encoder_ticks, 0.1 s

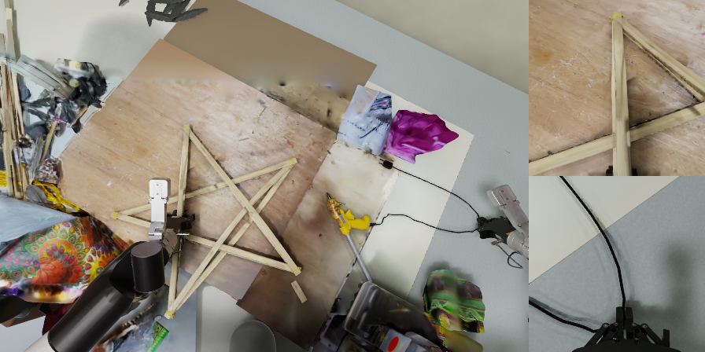R joints 57 85 -93 -63 54 16 26, 378 -664 26, 42 -11 -90, 37 -89 28, 3. L joints -11 43 39 -112 -87 39 59, 402 210 19, 52 -1 -85, -2 -100 0, 21. Camera 301 3 859, 25 -4 -97, -1 -100 4
2699,3016,984,1327,2659,2232,2345,3,1924,2541,2492,771,1058,2494,2719,21

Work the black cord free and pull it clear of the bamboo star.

2676,2979,970,1391,2673,2194,2351,0,1924,2541,2492,771,1058,2494,2719,0
